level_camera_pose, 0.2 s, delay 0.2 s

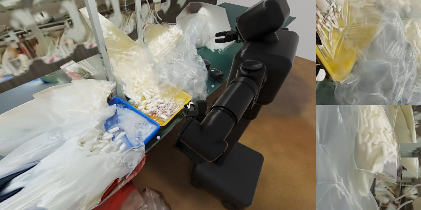R 428 547 1239, -93 27 25, 26 0 96, 94. L 185 714 672, -18 29 94, 98 2 18, 25. Camera 765, 0 72 69, 100 0 0
R607637560407527525526500596094 L546679418482529594598502518025

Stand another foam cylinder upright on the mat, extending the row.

L536674425498558582600500502027
